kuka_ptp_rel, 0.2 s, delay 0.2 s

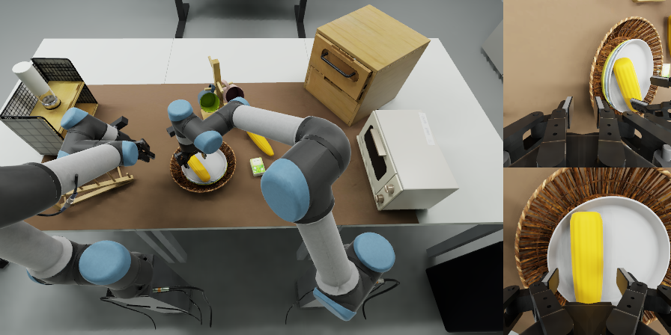R joints -137 -56 83 -116 -90 9, 408 178 98, -1 -1 -100, 56 -83 0, 68. L joints -184 -88 132 -139 -123 -10, 414 357 127, 4 -55 -83, 6 -83 55, 26. Camera -193 -9 1022, 52 -3 -85, -4 -100 1

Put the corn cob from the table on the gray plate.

R: PTP_REL {A1 0.04, A2 0.06, A3 -0.12, A4 0.06, A5 0.00, A6 0.04}
L: GRIP(25.6)
